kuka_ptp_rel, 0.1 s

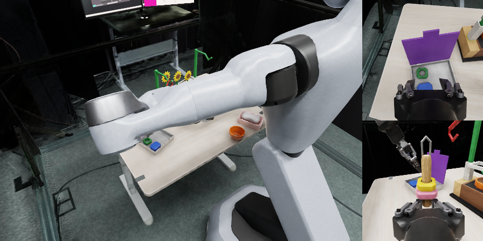R joints -36 58 -35 86 30 0 -27, 411 123 66, 26 90 -34, 96 -28 -1, 22. L joints -2 -16 69 -116 -117 11 -53, 428 318 86, 45 7 -89, 17 -99 1, 62. Camera -252 611 825, 62 -41 -67, -56 -83 -1

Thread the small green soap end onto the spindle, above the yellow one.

R: GRIP(0.0)
L: PTP_REL {A1 0.10, A2 -0.09, A3 0.02, A4 0.31, A5 0.06, A6 -0.37, A7 -0.05}
L: GRIP(63.3)
